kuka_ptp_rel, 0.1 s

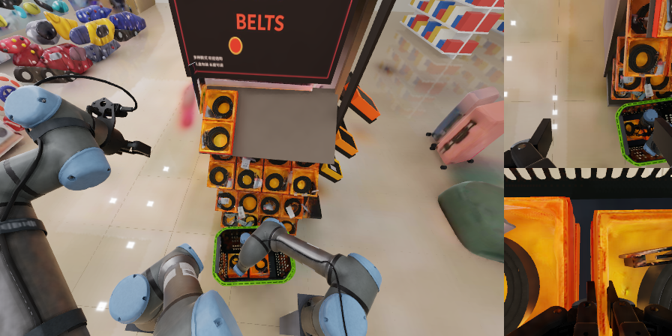R joints -38 -212 -49 -21 101 -138, 353 8 153, -28 -4 -96, -13 99 0, 10. L joints -45 -53 -110 -86 71 41, 369 364 1306, 48 1 -88, -1 -100 -2, 88. Camera -48 -45 1777, 64 4 -77, 8 -100 1

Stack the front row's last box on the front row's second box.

R: PTP_REL {A1 0.04, A2 0.09, A3 -0.11, A4 0.15, A5 0.00, A6 0.04}
R: GRIP(23.6)
